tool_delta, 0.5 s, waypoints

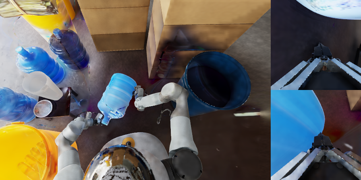R 29 1204 454, -13 73 67, 99 13 4, 0. L -225 1335 155, 74 67 10, 65 -66 -38, 0. Camera 1352, 2 94 34, 100 -2 0

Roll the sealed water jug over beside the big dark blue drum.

R504492501503500499500 L498499500509499500500
